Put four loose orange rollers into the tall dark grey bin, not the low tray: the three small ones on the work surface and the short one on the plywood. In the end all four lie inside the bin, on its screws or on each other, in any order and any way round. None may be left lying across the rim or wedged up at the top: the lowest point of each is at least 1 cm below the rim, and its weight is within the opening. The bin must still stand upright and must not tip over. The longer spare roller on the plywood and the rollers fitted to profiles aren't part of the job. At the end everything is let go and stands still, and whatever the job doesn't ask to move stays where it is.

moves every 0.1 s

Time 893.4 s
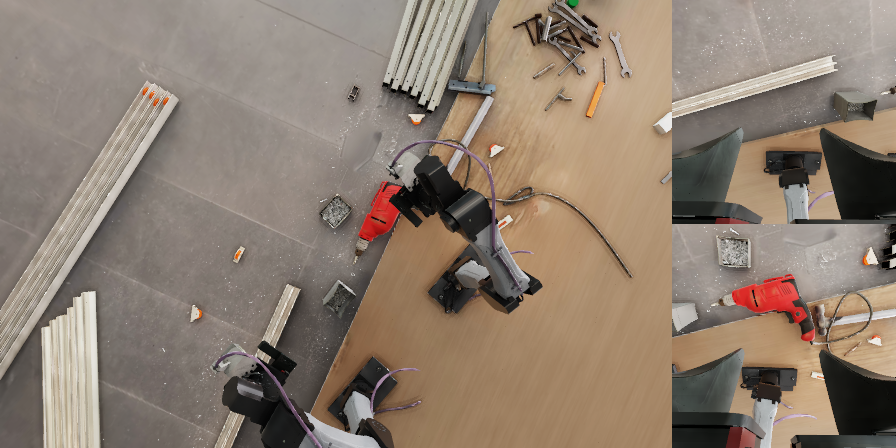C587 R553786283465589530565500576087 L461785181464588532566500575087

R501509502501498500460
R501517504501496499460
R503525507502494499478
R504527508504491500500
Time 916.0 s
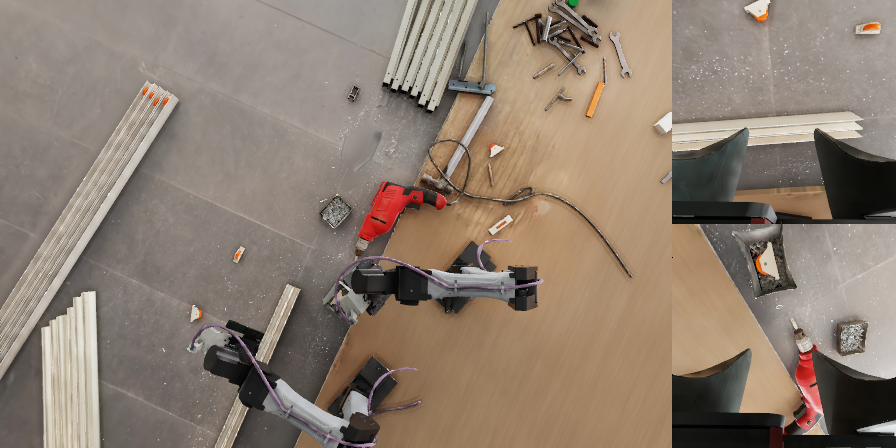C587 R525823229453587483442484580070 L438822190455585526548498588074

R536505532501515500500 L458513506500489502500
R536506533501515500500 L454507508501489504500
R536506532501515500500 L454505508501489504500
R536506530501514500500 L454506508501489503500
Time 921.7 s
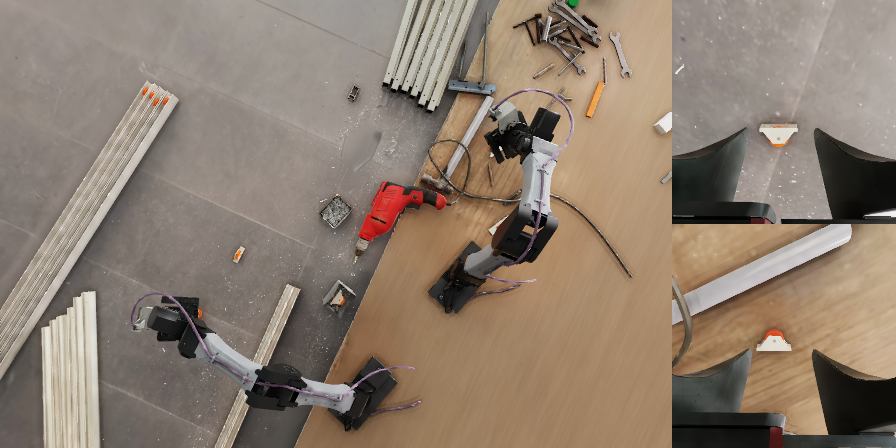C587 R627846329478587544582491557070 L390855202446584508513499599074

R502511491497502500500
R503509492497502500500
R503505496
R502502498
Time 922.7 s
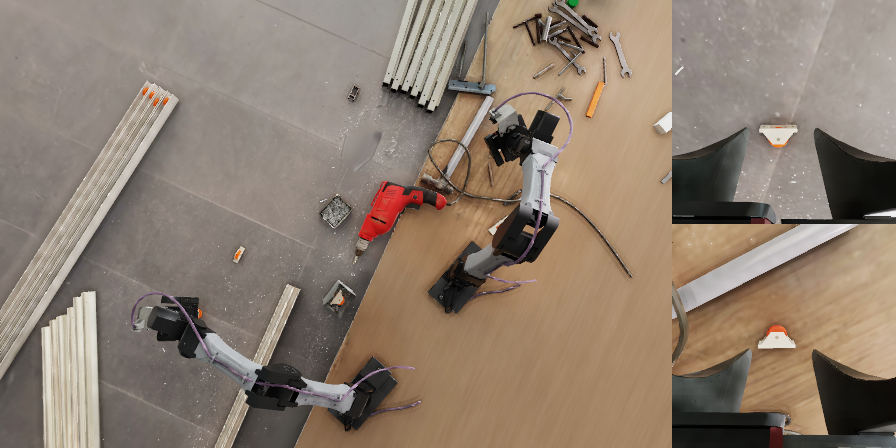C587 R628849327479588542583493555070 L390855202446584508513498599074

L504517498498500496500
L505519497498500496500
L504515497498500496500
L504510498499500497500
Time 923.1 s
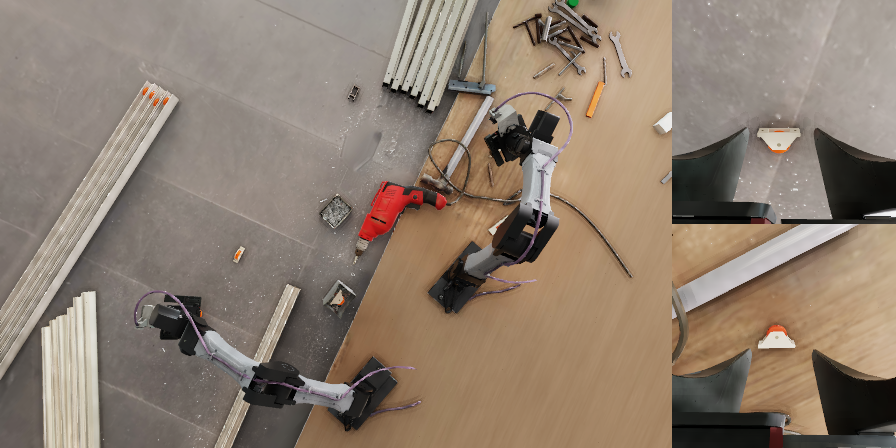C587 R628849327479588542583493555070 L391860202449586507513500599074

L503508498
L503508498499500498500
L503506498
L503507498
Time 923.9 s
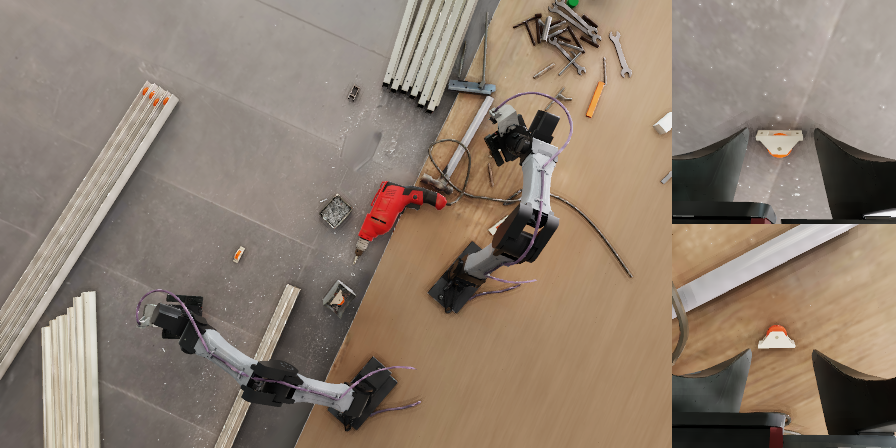C587 R628849327479588542583493555070 L392863201451587506513500599074

L502503498
L502503498
L502502498
L502503498
L502502498
L502502499
hold
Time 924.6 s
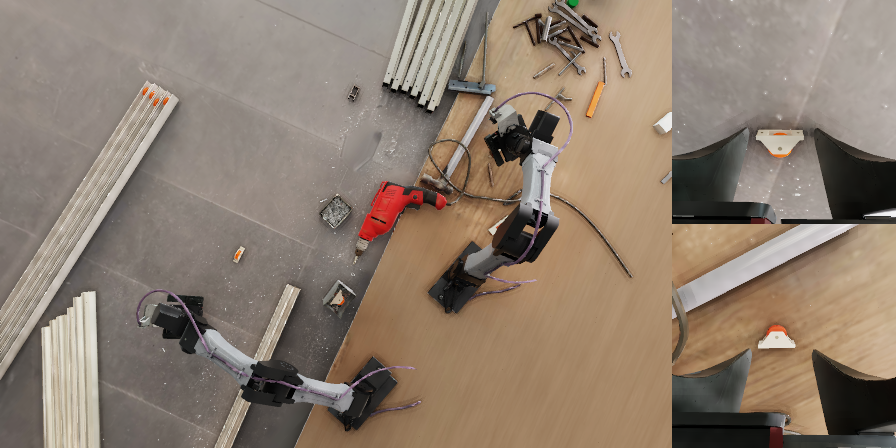C587 R628849327479588542583493555070 L392864201451587506513501599074

hold
hold
L501501499500500499464
L501500499500500499464
L500500499500500499479
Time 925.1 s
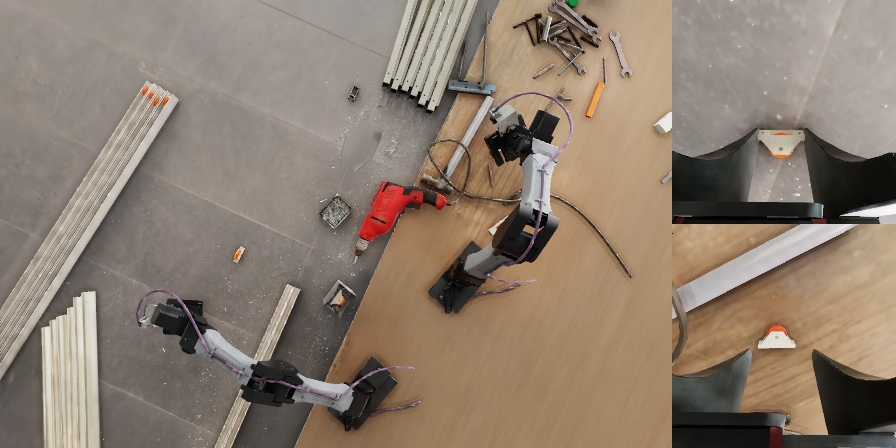C587 R628849327479588542583493555070 L392864201451587506513500599050

L500500499500500499489
L500500499500500500489
L500500499500500500489
L498488500501500502490
L495475502502500504490
L494463503503500507490
L491450504504500509490
L493436504504500509490
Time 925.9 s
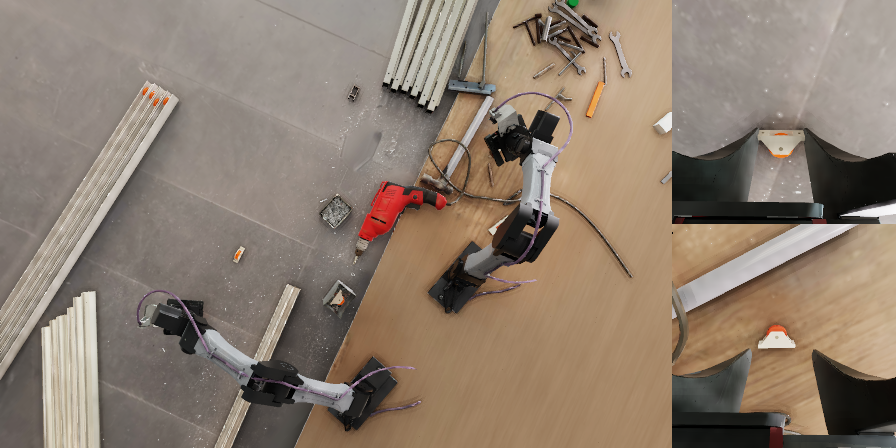C587 R628849327479588542583493555070 L393863201453588505513501599050

L494423505505501510490
L489426507506501512490
L496416510507504512490
L509410510506506509490
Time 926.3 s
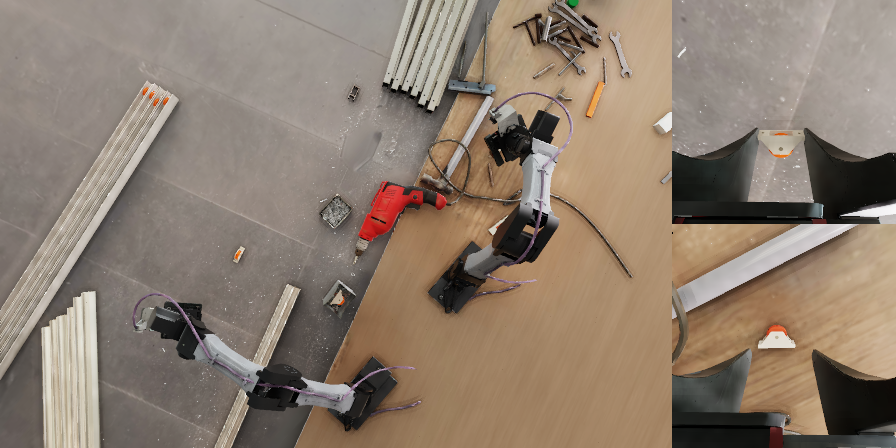C587 R628849327479588542583493555070 L396852200453588506514501599050

L507422510505506509490
L511422514507507512490
L522425514506508510490
L536437514505508507490
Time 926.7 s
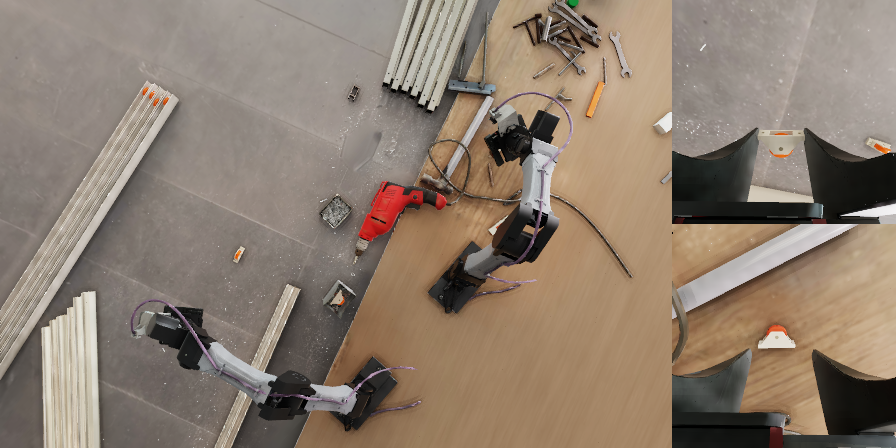C587 R628849327479588542583493555070 L401836200451587510518499598050

L540449515505509507490
L542464514504508506490
L541473513504508505490
L541476512504507505490
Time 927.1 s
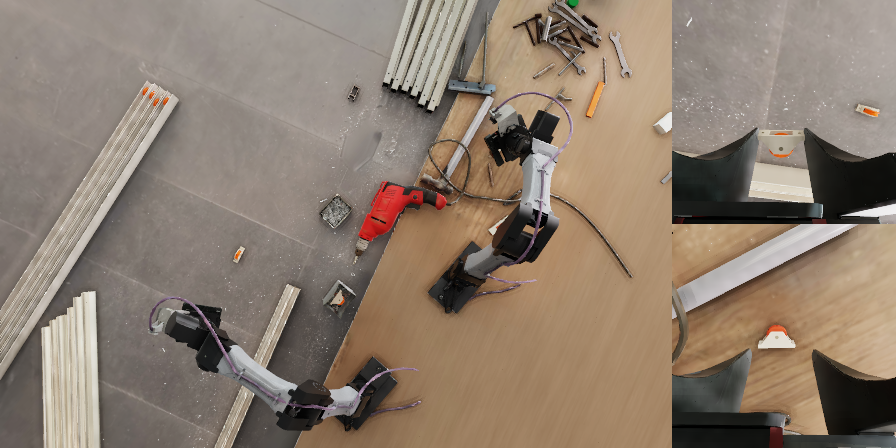C587 R628849327479588542583493555070 L415831202453587514525498597050

L541475513505507506490
L540473512505507506490
L540473512506506506490
L540475512506506506490
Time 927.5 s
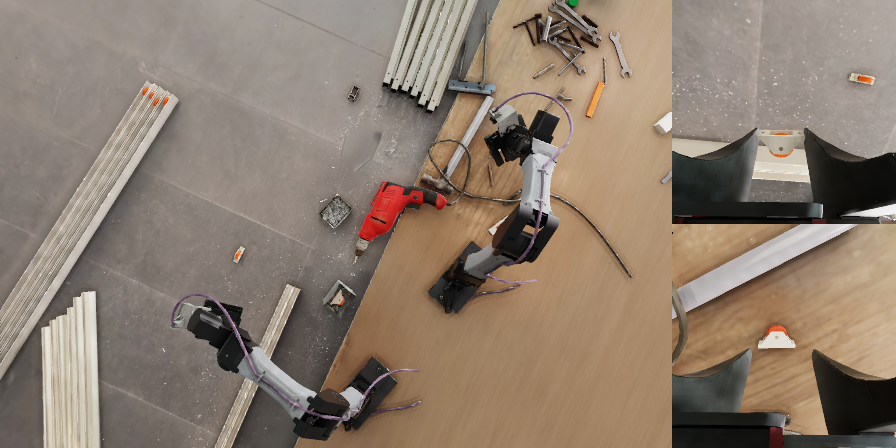C587 R628849327479588542583493555070 L428830204454587518532497595050

L541477512506505506490
L541478512506505506490
L541479512506505505490
L540480511507504505490
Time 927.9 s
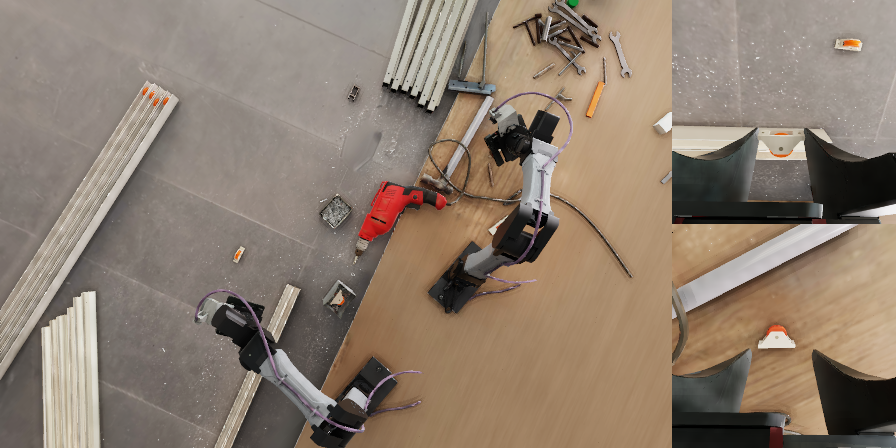C587 R628849327479588542583493555070 L442829206456587523539496592050

L539481510507504505490
L540481510507504505490
L539481510507503505490
L539482509506503505490
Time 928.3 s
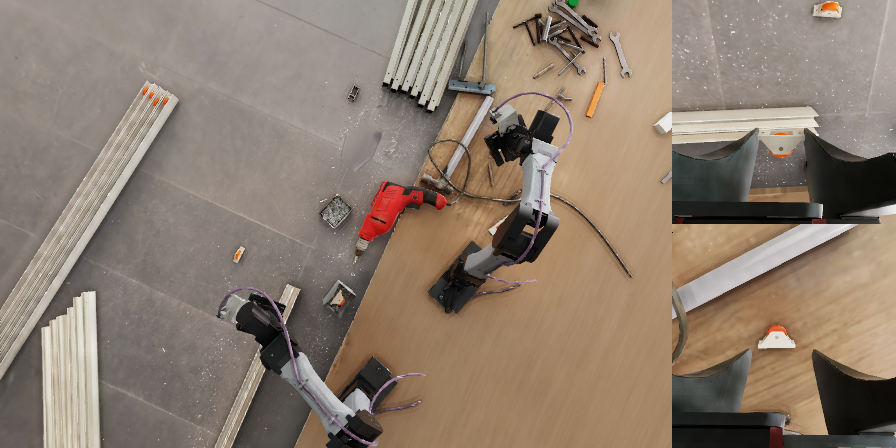C587 R628849327479588542583493555070 L457828209458586528545493589050

L538484508506502505490
L538485506506502505490
L538486505506502504490
L538486505506502504490
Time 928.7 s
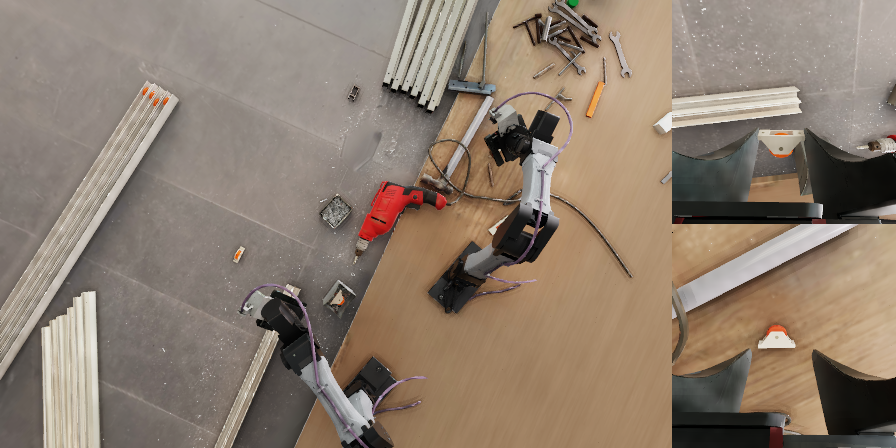C587 R628849327479588542583493555070 L470827211460585533551491586050

L539486504505502504490
L539488503505501503490
L538488503505501503490
L537489503505501502490
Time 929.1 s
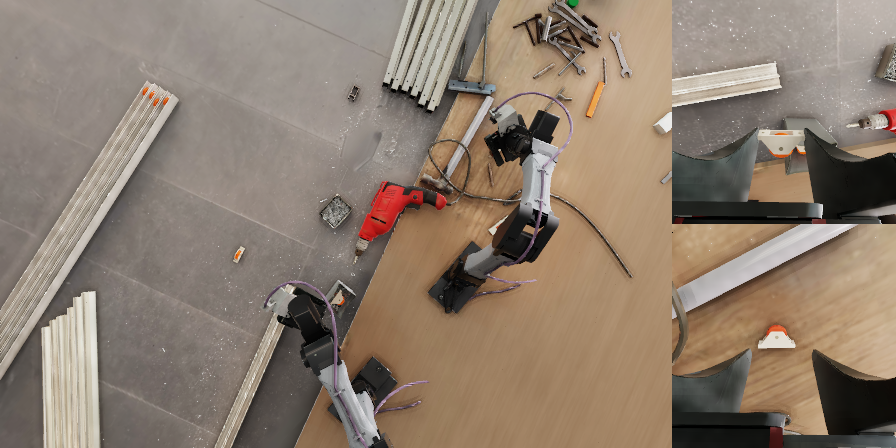C587 R628849327479588542583493555070 L484826213462585536556490582050

L537489503505501502490
L537490503505501502490
L536490503506500502490
L523490502506498502490
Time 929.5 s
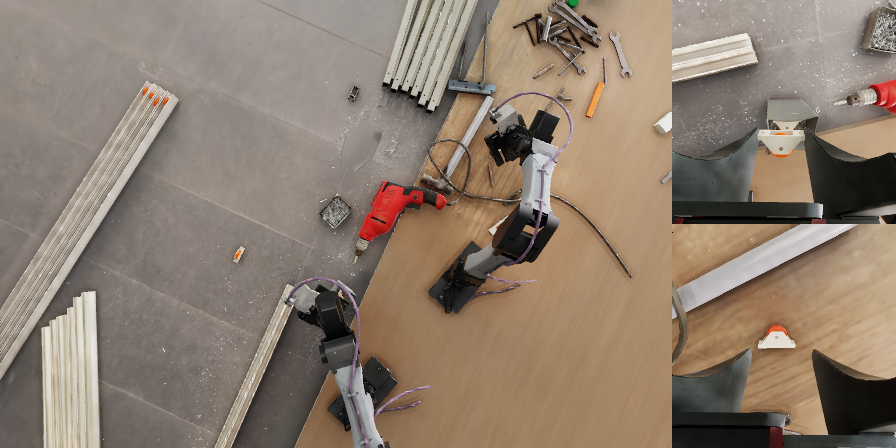C587 R628849327479588542583493555070 L497826215466586539561489578050

L516496501504498502490
L513501501502498502490
L511503500
L506505500501498502490
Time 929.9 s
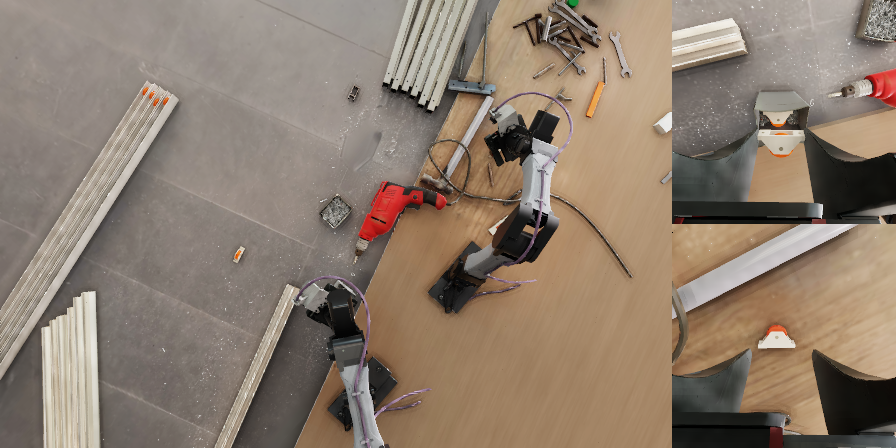C587 R628849327479588542583493555070 L502828215467586539561489578050

L502508500501498502490
L501508501500498502490
L500506502501498502490
L499504503502498503490
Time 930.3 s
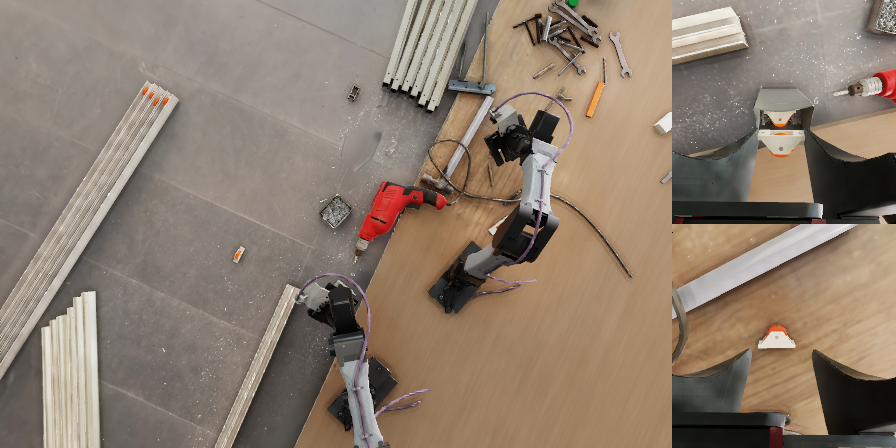C587 R628849327479588542583493555070 L503831214467587536561490579050

L499504503502499503490
L500504502501499503490
L499504502
L499503503502499503490
